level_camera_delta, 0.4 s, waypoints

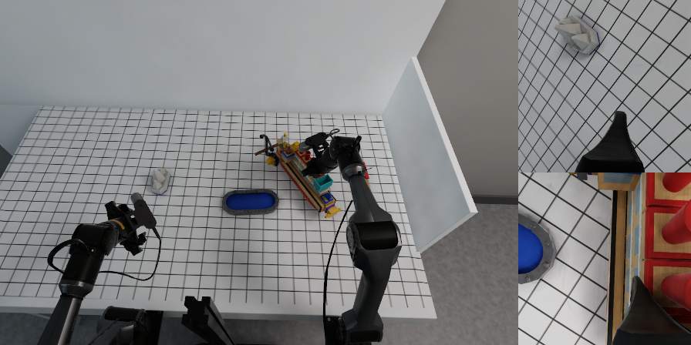R 192 847 561, -22 92 31, 87 4 49, 31. L -322 787 341, 1 85 53, 51 45 -73, 62. Camera 988, 1 84 54, 100 -2 0

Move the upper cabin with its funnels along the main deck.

R520486533515477503487 L500500500500500500501
